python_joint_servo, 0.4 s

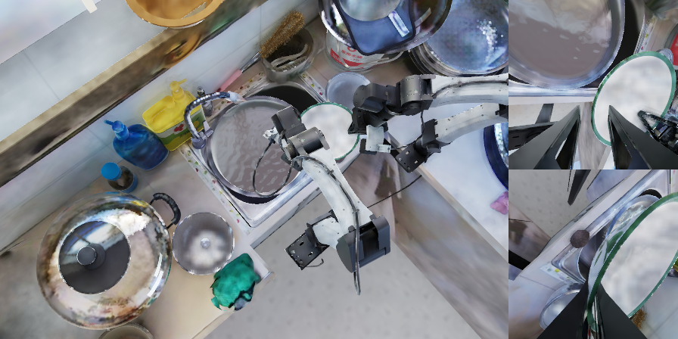R joints 46 69 55 -55 -5 -98, 173 -30 143, 19 31 -93, 54 76 36, 7. L joints -13 72 63 -70 17 -28, 218 129 166, 11 -34 -93, 21 -91 35, 40. Camera 47 451 1167, 21 -17 -96, -63 -77 0
right.servo_j([0.803, 1.203, 0.960, -0.962, -0.086, -1.706])
right.gripper.move(0.007)
left.servo_j([-0.227, 1.249, 1.094, -1.218, 0.305, -0.489])
left.gripper.move(0.040)

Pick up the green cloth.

right.servo_j([0.806, 1.206, 0.987, -0.955, -0.081, -1.715])
right.gripper.move(0.000)
left.servo_j([-0.094, 1.226, 1.361, -1.508, 0.287, -0.349])
left.gripper.move(0.041)
